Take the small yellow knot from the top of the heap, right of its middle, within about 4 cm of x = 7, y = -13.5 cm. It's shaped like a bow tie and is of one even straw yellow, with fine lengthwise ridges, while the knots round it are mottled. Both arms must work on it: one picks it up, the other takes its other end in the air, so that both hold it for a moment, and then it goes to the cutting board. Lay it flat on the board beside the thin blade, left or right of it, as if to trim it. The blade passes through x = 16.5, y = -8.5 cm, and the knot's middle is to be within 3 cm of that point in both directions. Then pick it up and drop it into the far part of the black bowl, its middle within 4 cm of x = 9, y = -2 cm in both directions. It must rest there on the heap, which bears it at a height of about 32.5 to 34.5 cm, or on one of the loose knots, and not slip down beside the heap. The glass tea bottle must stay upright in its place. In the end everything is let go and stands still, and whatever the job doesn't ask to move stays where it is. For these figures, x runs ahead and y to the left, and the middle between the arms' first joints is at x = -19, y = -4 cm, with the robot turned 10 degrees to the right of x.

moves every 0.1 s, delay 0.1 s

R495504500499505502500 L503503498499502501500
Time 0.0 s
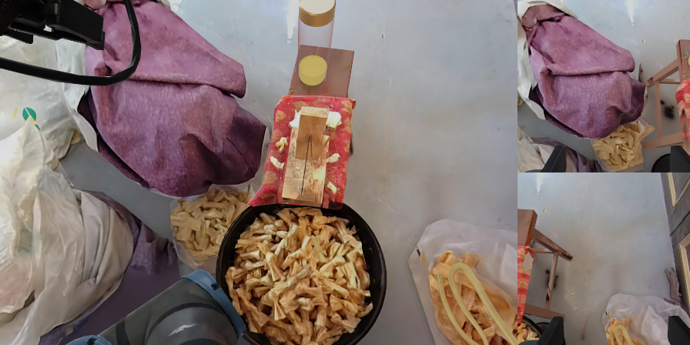C563 R589585310506589546599501485088 L435580337508587548598501483088

R490508500498509505500 L506506496499504501500
R476519499496522511500 L513515491497511502500
R467526498495531515500 L519522487496515503500
R459532498493538517500 L526530483495521504500
R460532498493538517500 L528533481495523504500
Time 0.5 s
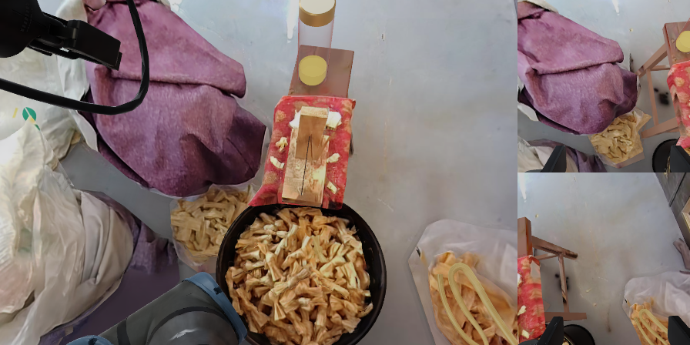C563 R579592310505592540589514456088 L440586333511589543595503468088

R459532498493538516500 L530534480495525504500
R459532498493539514500 L530534480495525503500
R459532498492539513500 L530534479496525502460
R459532499492540512500 L530534479496525502460
R459532498492540511500 L531534479497525501460
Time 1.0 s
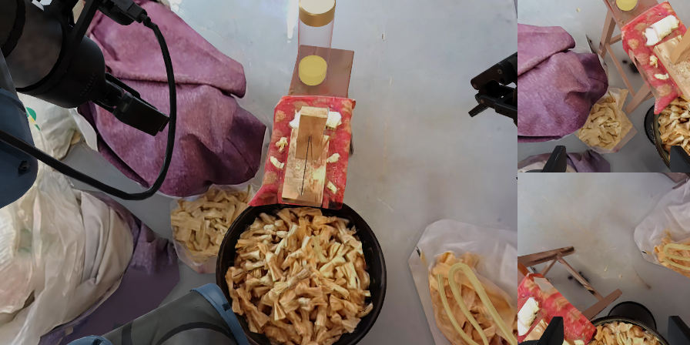C563 R560606309503597526541522412088 L454602324521593530575504434080

R459532499492540509500 L530534480497525501463
R459532498492540508460 L530534480498525499478
R459532498492541507460 L531533480499525499487
R459534496493541506460 L528532481499524498500
R460536496493541505467 L526530482499522498500
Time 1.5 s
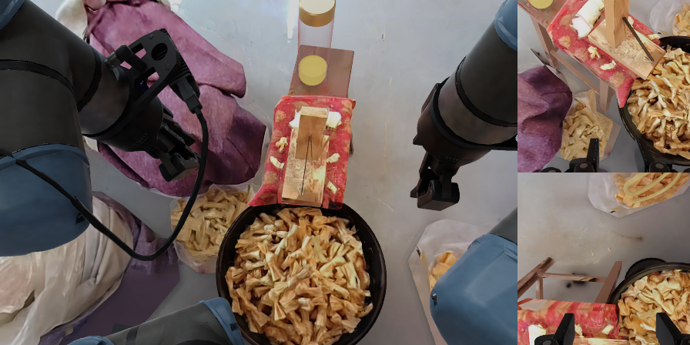C563 R542621308502599512476512404064 L468617315531594516543501410034

R461541492493541504482 L521524486500518497500
R462544490493542503491 L518520488500515497500
R466549486495539502500 L512513493500510498500
R469551484496536501500 L508509495500507499500
R475552480498531501500 L504504498
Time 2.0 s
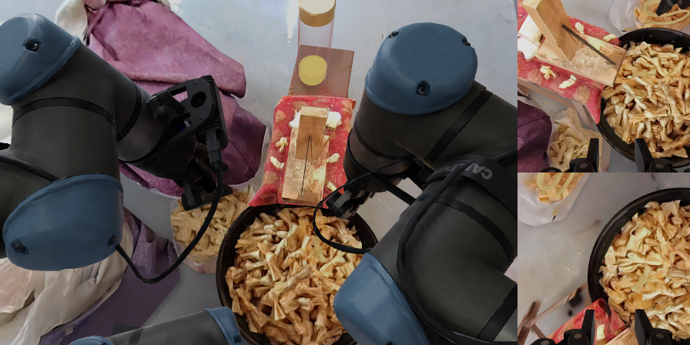C563 R524641304501600501422501438038 L476627309537593507520500402034

R479552478499528500500 L502502499
R484544480500522500500
R487537485500518500500
R492524491500512500500
R495516493500508500500
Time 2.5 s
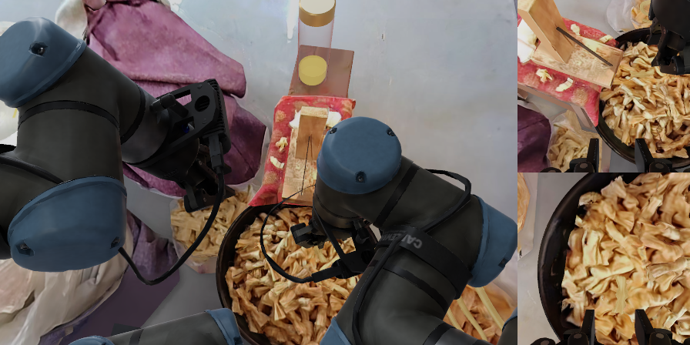C563 R516661296500600500404500471038 L476627309537593507518500402034

R497507497500504500500
R499503499
hold
hold
hold
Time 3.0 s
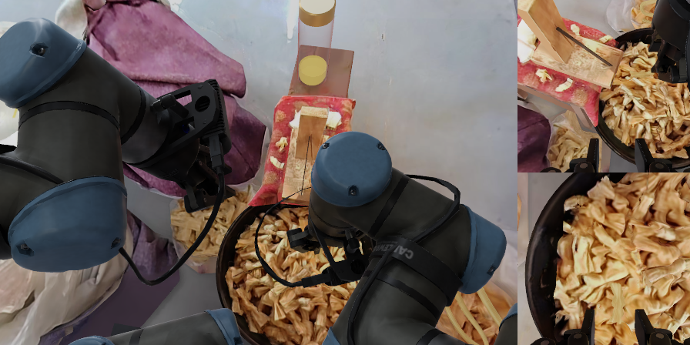C563 R515664295500600500403500477038 L477627309537593507518500402034

R499507498502500500482
R498514496505500501482
R498525495507500502482
R498529496507500502500
R499528498504500501500
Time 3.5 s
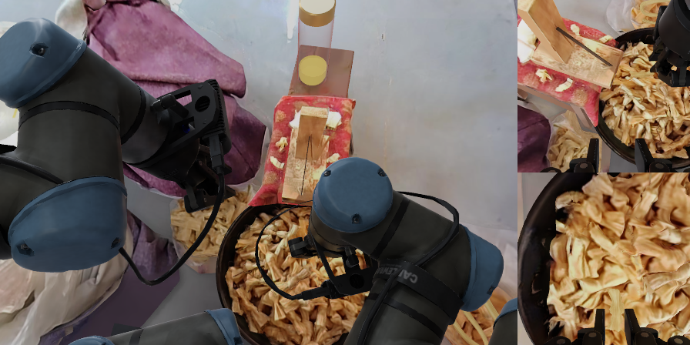C563 R514670293498600506403500477020 L477627309537593507518500402034

R499523500
R500517501
R500514501
R500509500
R500507500
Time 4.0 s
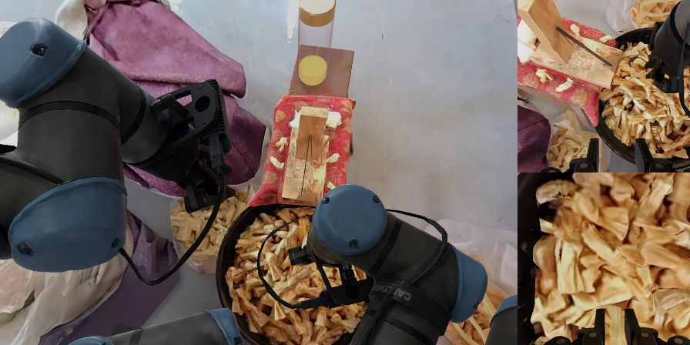C563 R514679294498600508403500477020 L477627309537593507518500402034

R500503500
hold
hold
hold
R500500500500500500480
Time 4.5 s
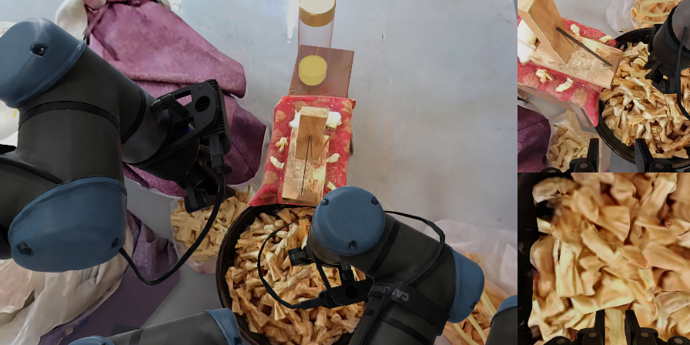C563 R514680294498600508403500477020 L477627309537593507518500402034

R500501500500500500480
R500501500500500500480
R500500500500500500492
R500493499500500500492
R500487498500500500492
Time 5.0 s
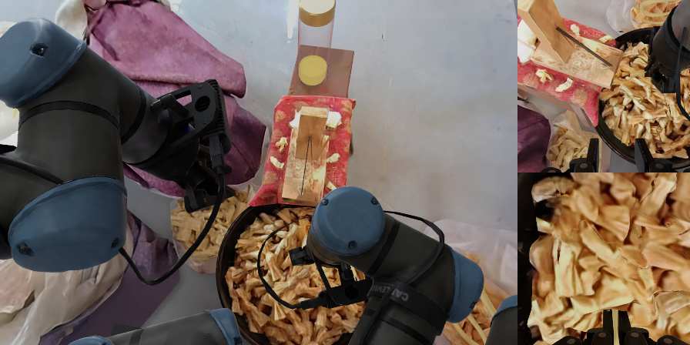C563 R514680294498600508403500477008 L477627309537593507518500402034

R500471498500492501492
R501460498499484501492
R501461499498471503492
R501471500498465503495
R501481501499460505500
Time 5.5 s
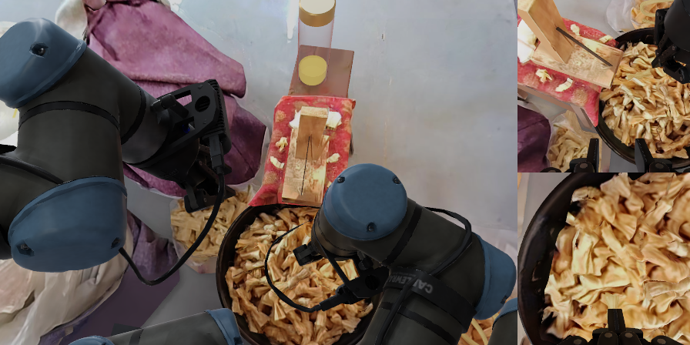C563 R515667293494600506411498454000 L477627309537593507518500402034

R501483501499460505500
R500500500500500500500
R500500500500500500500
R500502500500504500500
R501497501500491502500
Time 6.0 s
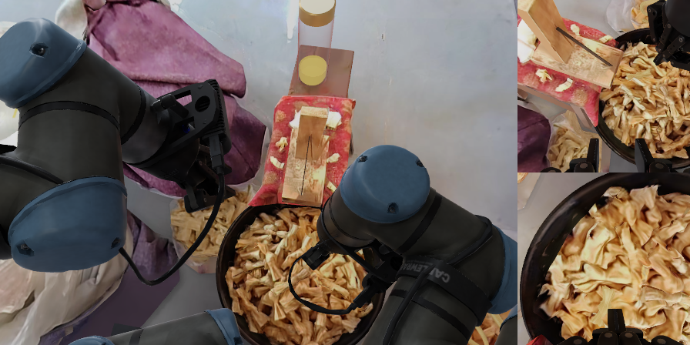C563 R515663293490599502428494431000 L477627309537593507518500402034

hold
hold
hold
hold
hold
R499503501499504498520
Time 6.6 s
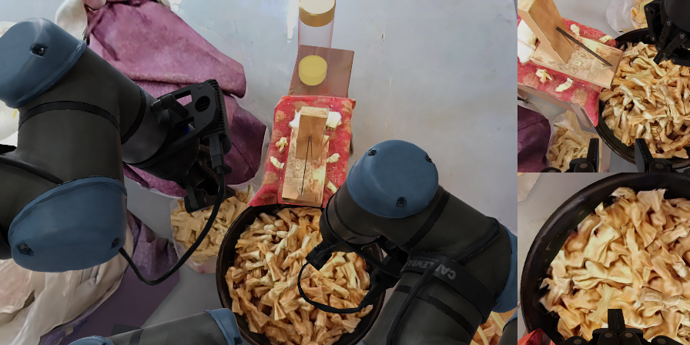C563 R515663293489599502431494428000 L477627309537593507518500402034

R499506502499508497520
R497514504498520494520
R496520506497529493507
R496527507497529493500
R497529506498522494500
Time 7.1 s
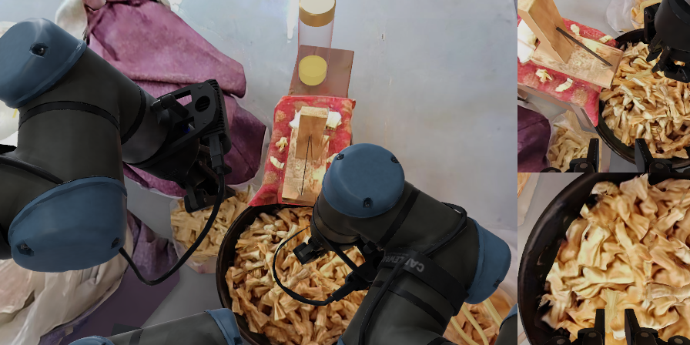C563 R514668295497600501414497449020 L477627309537593507518500402034

R499527503499511497500
R500523500499505498500
R500517500
R500514499
R500509500
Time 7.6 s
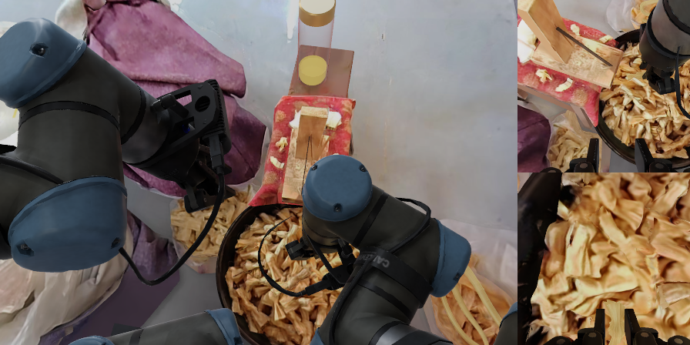C563 R513679296501600500407501462020 L477627309537593507518500402034

R500506499
R500503500
hold
hold
hold
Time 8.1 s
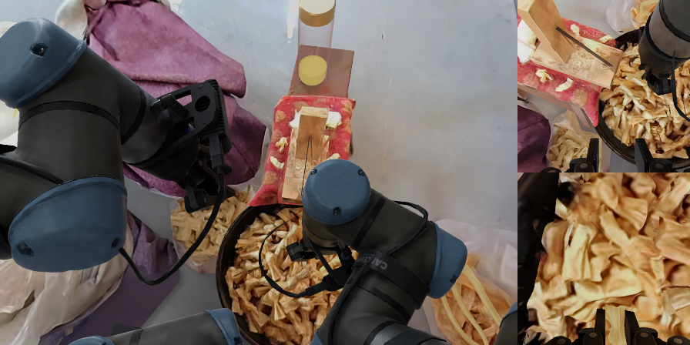C563 R514681296501600500407501463019 L477627309537593507518500402034

hold
R499500500500500501480
R499500500500500501480
R499500500500500500481
R500500500500500500492
R500500500500500500492
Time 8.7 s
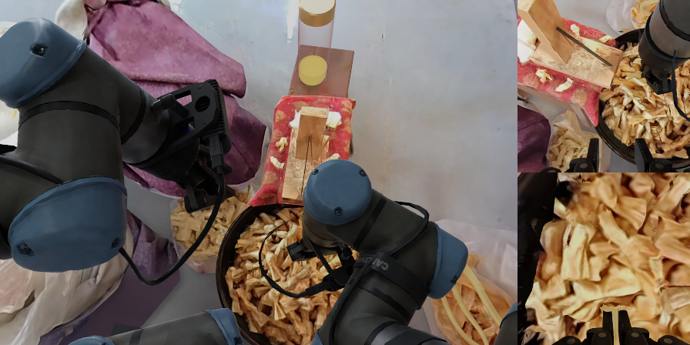C563 R514681296501600500407500463008 L477627309537593507518500402034

R499500500500500500492
hold
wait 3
R500493500
R500486500
R500469500500491502492
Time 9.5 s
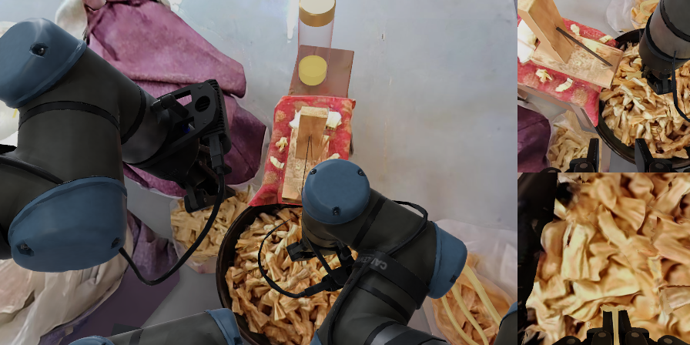C563 R513680296501600500407501463008 L477627309537593507518500402034

R501457499499481503492
R501459499499468506492
R501469498499462507492
R502480498500458508492 L506503496500499500500
R502481498501457508492 L512505492500498499500
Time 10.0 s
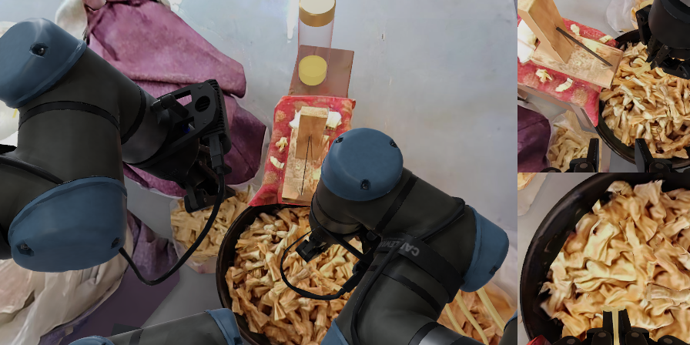C563 R514664295494600498430494429008 L477627309537593507518500402034

R502484498502457509492 L529513481501495498500
R501483498503457509492 L542517473502492496500
R502483498504458510492 L551522467502491496500
R502483498505458510492 L550521467501491496500
R502485498505462509492 L542518472500493496500
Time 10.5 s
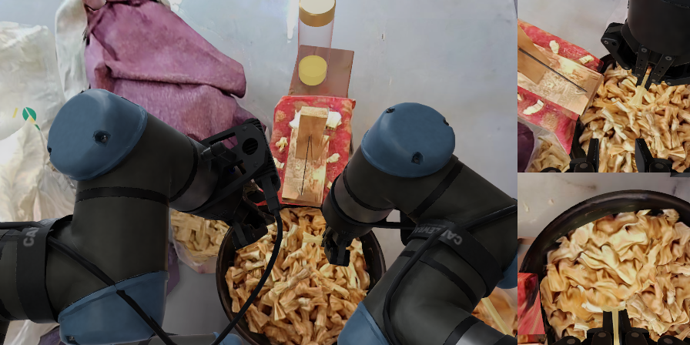C563 R515657294483598494493493401008 L493634299540591512528501404034

R501487499505466508492 L535514476501494497500
R501491499504477506492 L522509486501496498500
R501493499503485504492 L515507490
R500497499501494502492 L506503497
R500499500500497501492 L503502498
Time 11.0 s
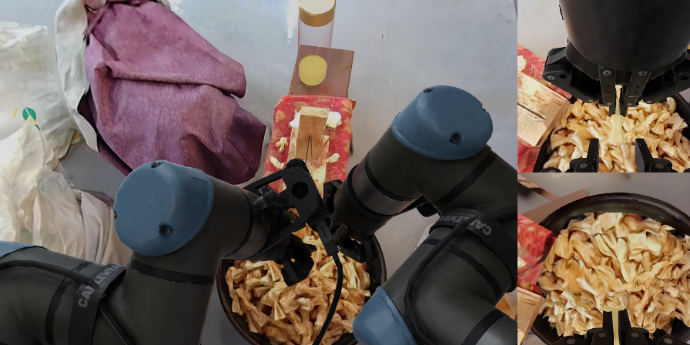C563 R515652294476597492534500406008 L505640290542589516535500406034

hold
hold
hold
hold
L502504500
L503508501
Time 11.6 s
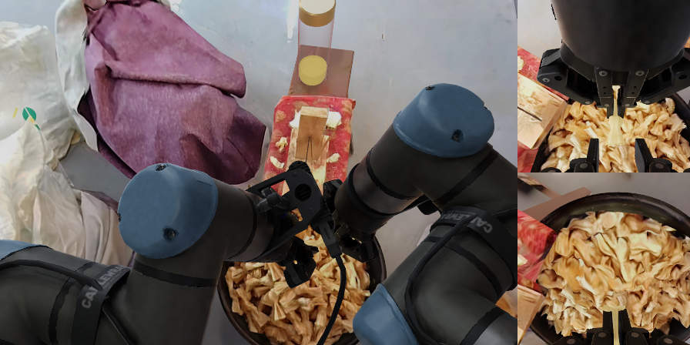C563 R515652294476597491535500406008 L506640290542589516535500406034

L506514501
L508517502
L508517502
L507515502
L505511501
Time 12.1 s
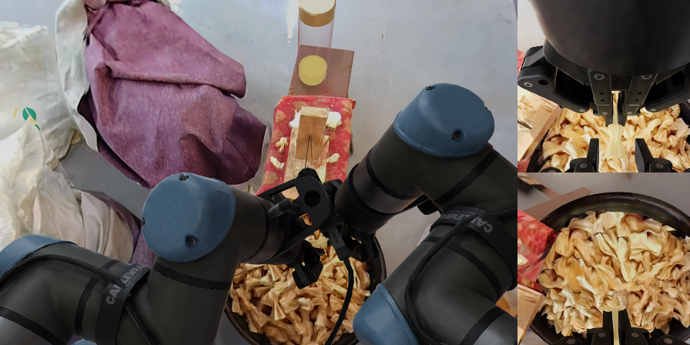C563 R515652294476597491535500406008 L509646291542589516535500406034

L505510501
L503506501
L502505501
L500502500500500499466
L500501500500500499466
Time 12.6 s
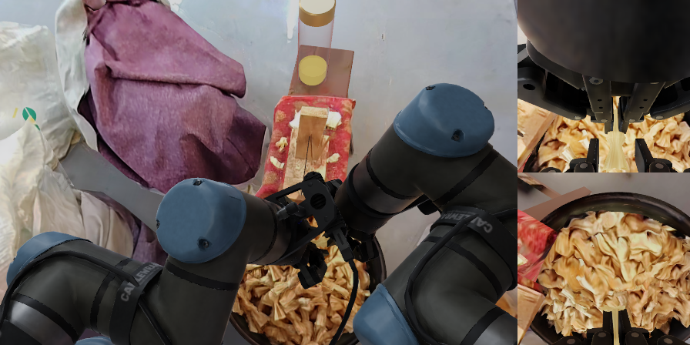C563 R515652294476597491535500406008 L510650291542589516535500406034

L500500500500500500467
L500500500500500500482
L501500500500500500493
L501500500500500500493
L501500500500500500493
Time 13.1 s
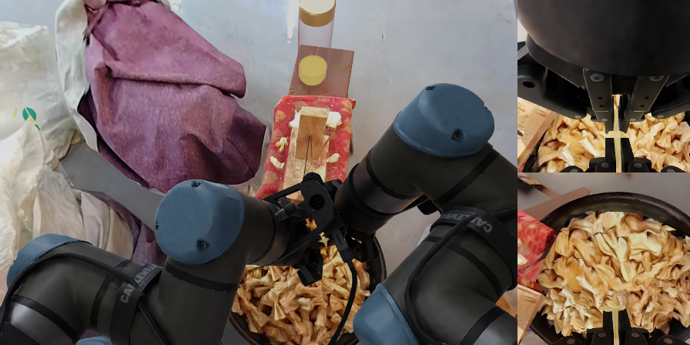C563 R515652294476597491535500406008 L510650292543589516535500406008

hold
hold
hold
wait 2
R500499500500500500524
R500499500500500500524 L500499499
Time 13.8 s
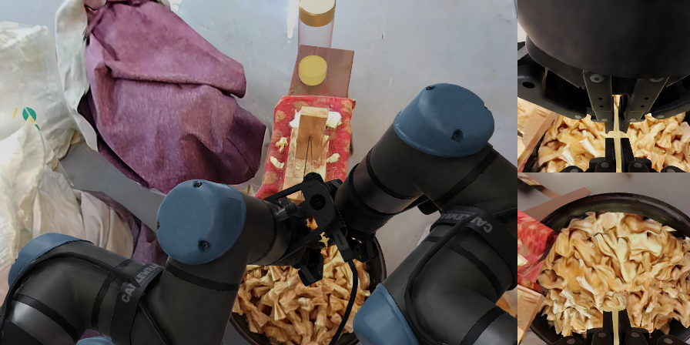C563 R516652294476597491535500406008 L510650292543589516535501406008

R500499500500500500524
R500500499500500500514
R503496500
R505492501
R512481504 L498499502500497500493
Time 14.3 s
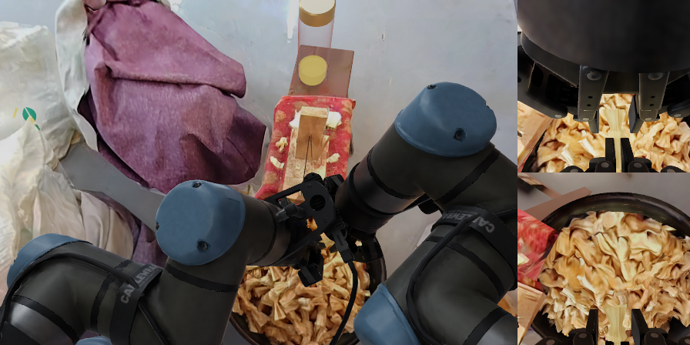C563 R516651294476597491535501406032 L510650291543589516535500406008

R516473506 L496497505501494501493
R525469509 L490493511504485501493
R531472511 L486489515506479502493
R539476514500500500540 L483487521509472500493
R542479516500500500540 L482487524510469499493
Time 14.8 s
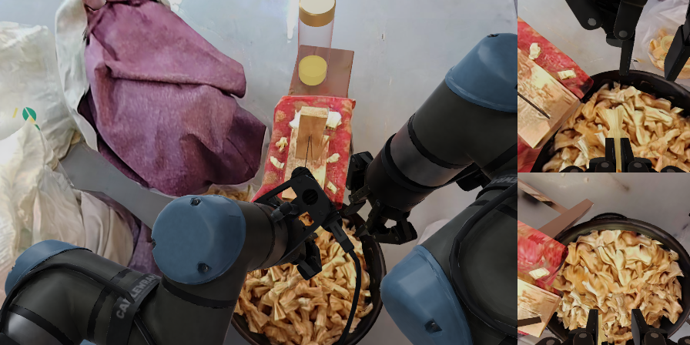C563 R526639298476597491535501406032 L506647296537588529553506415008

R538484514500500500540 L484489528512468496493
R531487511500500500540 L486492529512468494493
R520492507500500500530 L490496526511474493493
R514494505499500499518 L492498521510479494493
R506498502499500499505 L495499514507487496493
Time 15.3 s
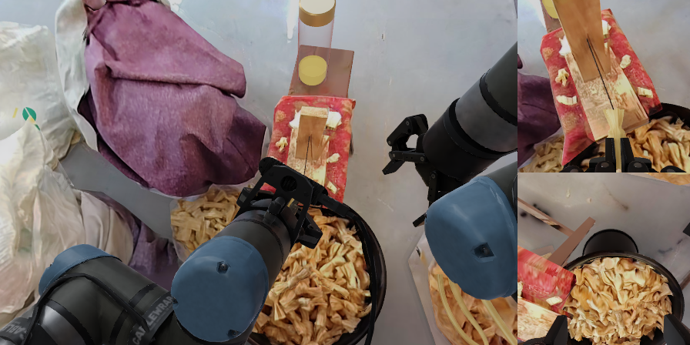C563 R540632303475597492535501406084 L500643308522578558586512451008

R503500500 L497500509505491497493
L499500504502496499493
hold
hold
hold
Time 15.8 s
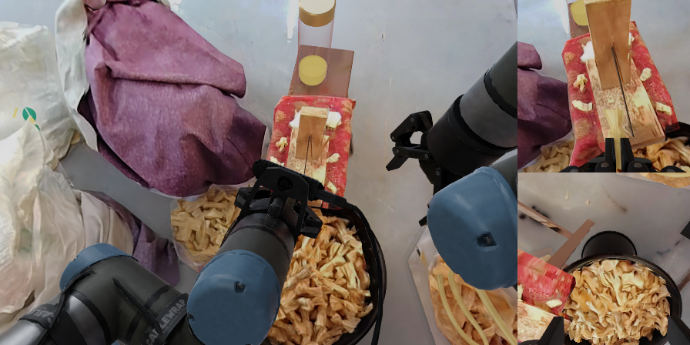C563 R541632303476597491535500406087 L499643311518574565591512461008

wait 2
L500503502
L500506503
L500512506
L500516507
L500516507
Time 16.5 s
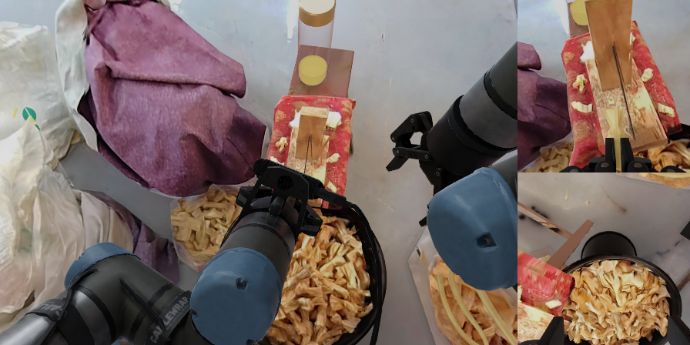C563 R541632303476597491535500406087 L499645313518574565591512461008

L501514506
L501510504
L500510503
L499506502
L499505502
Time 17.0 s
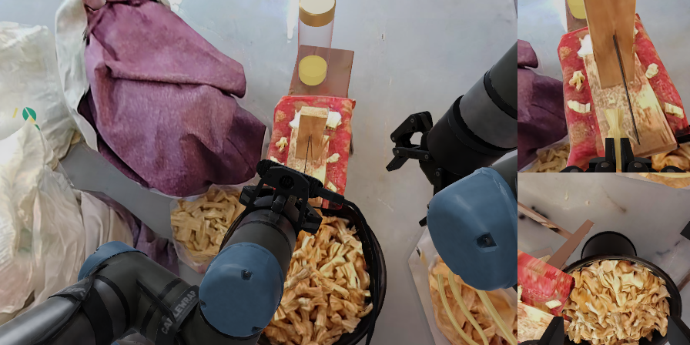C563 R541632303476597491535500406087 L499650315518574565591512461008

L500502501500501499517
L500502500500501500517
L500501500500500500517
L500500500500500500507
hold
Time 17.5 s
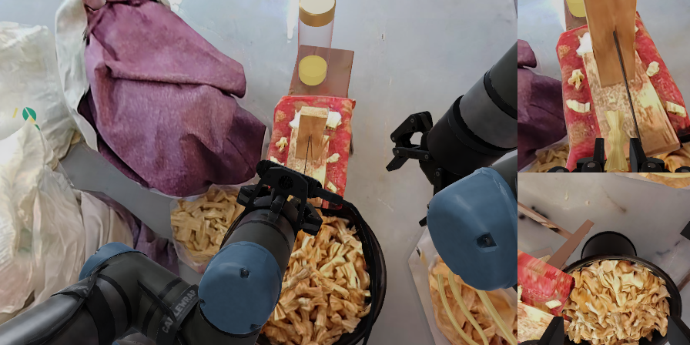C563 R541632303476597491535500406087 L499652315519574565591512460025

hold
hold
hold
L499498497
L498496494
L497491491
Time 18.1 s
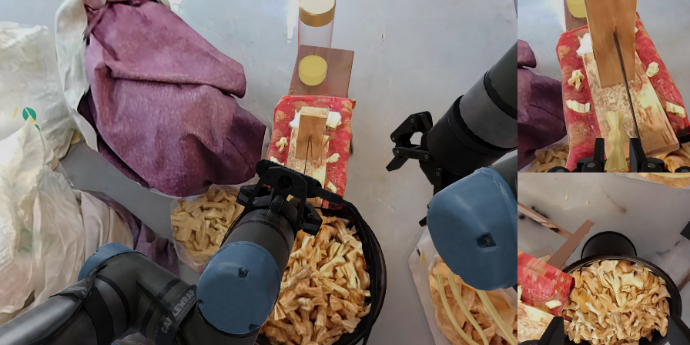C563 R541632303476597491535500406087 L499651315519574565591511460025

L497488489
L498489491
L499492494
L499496498
L500497499
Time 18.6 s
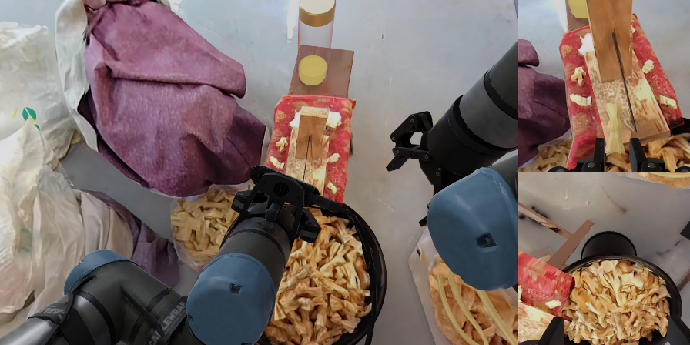C563 R541632303476597491535500406087 L498647311519574565591511460025

hold
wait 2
L501502503
L501506505
L501509507
L501510506
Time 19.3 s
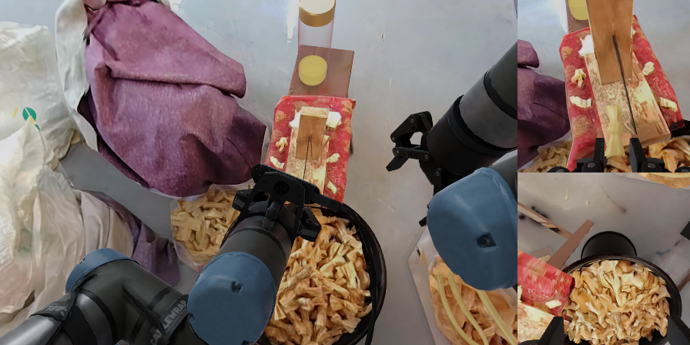C563 R541632303476597491535500406087 L498648312519574565591512460025

L501509506
L501508505
L500506503
L500504502
L500502501500500500476
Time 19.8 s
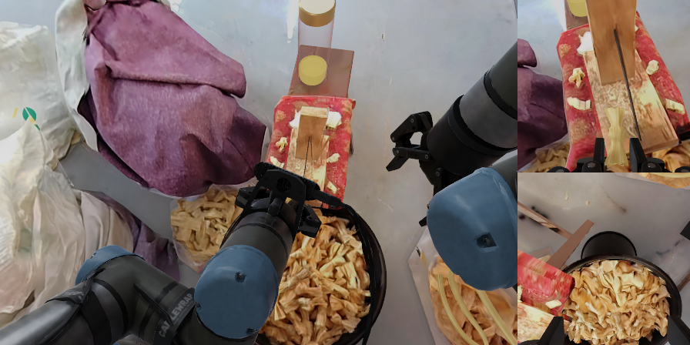C563 R541632303476597491535500406087 L499651314519574565591512460025

L500501501500500500476
L500501500500500500476
L500500500500500500492
L500500500500500500493
L500500500500500500493
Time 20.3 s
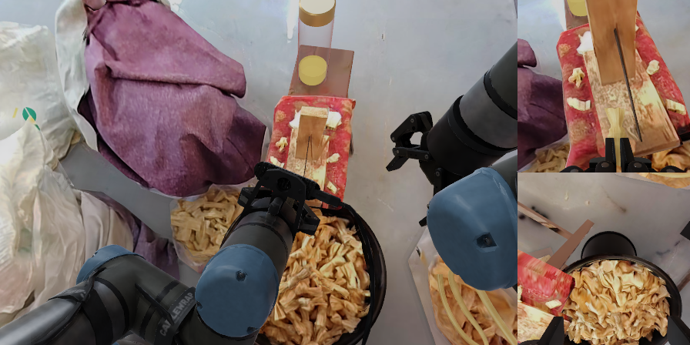C563 R541632303476597491535500406087 L499652315519574565591512460008

L500500500500500500493
L500497499
L499495499
L499486497
L498480496500499500493
L495482483498487497493
L491491471496474495493
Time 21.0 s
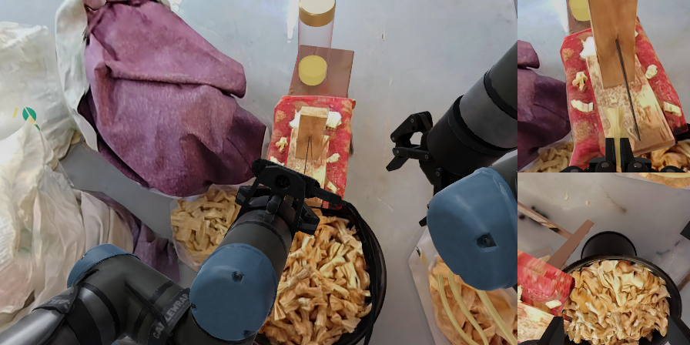C563 R541632303476597491535500406087 L498647313518574565592511462008

L489502462496465493493
L489506463497465493493
L492524472499474494493
L495536482500483496493
L497549492500493499493
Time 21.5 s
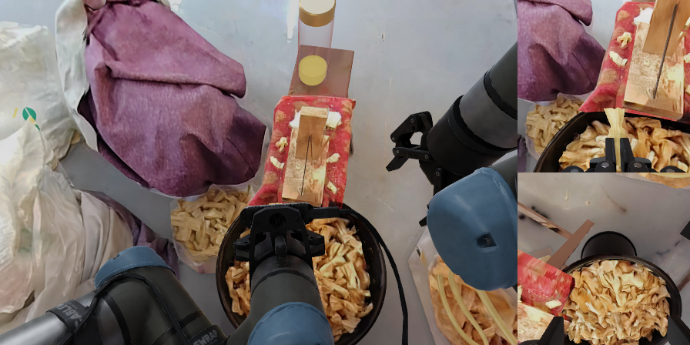C563 R541632303476597491535500406087 L494651299495576564600501507008

L499548496
L499542499
L499535499
L499523500
L500516500
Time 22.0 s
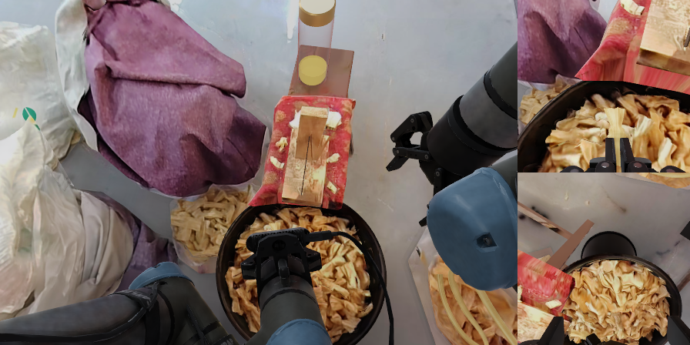C563 R541632303476597491535500406087 L494669297493577564599500511008

L500506500500500500520
L499503500500500500520
L499500499500500500520
L500500500500500500510
hold
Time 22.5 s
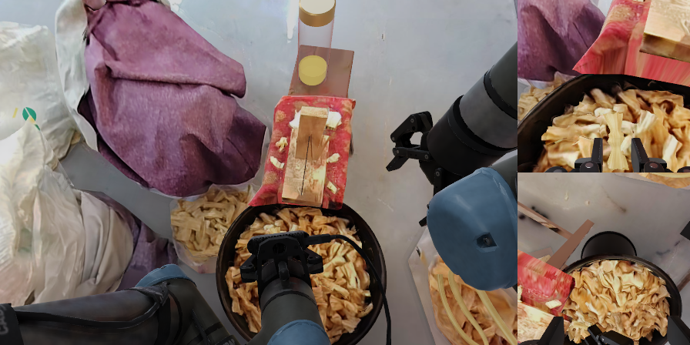C563 R541632303476597491535500406087 L494672297493577564599500511028

hold
L500496498
L500491497
L501477492500500500540
L502468490500500500540
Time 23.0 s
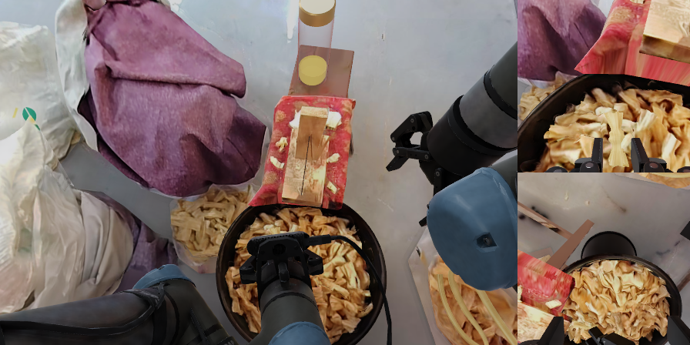C563 R541632303476597491535500406087 L493670296492577564599500511028

L502460487501500499540
L501462487501500499540
L501465488500500499535
L502469490500500500523
L501478493500500500510
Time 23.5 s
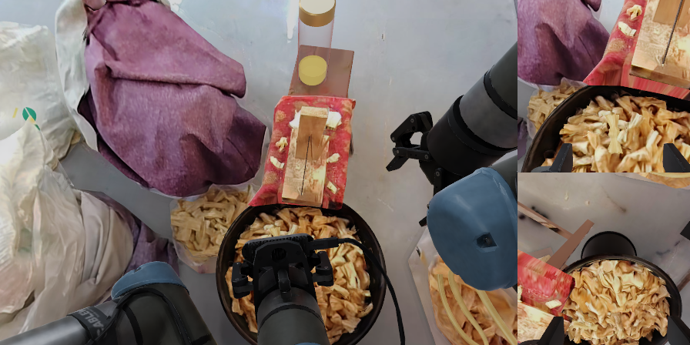C563 R541632303476597491535500406087 L494654291493577564599500511083

L501485495
L500494498
L501497499
hold
hold
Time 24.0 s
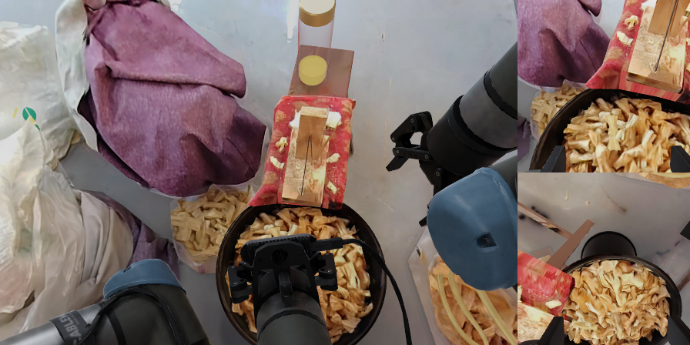C563 R541632303476597491535500406087 L494649289493577564599500511088

hold
hold
hold
hold
hold
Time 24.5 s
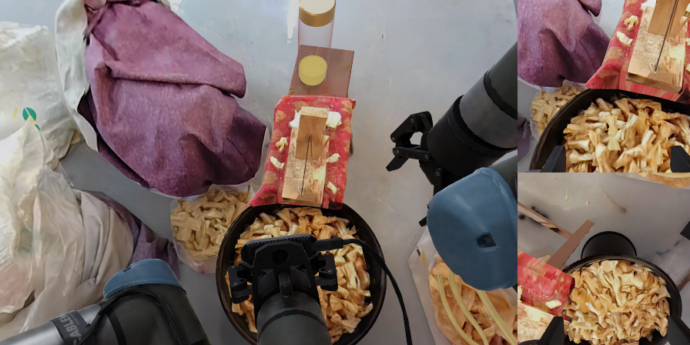C563 R541632303476597491535500406087 L494649289493576564599500511088

hold
hold
hold
hold
hold
